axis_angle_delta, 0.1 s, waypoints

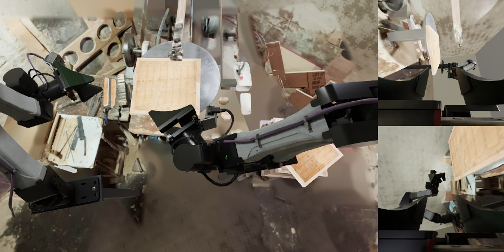R 140 -12 126, 88 39 -25, -20 -18 -96, 82. L 328 187 67, 33 -94 -5, -9 -8 99, 75. Camera -64 -56 702, 29 -6 -96, -18 -98 0

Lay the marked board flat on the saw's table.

right position: 0.0 0.1 0.1; rotation: 0.48 -0.59 -0.65 0.8; gripper: 8.2
left position: -0.1 0.1 -0.7; rotation: -0.14 0.97 0.20 6.4; gripper: 7.5
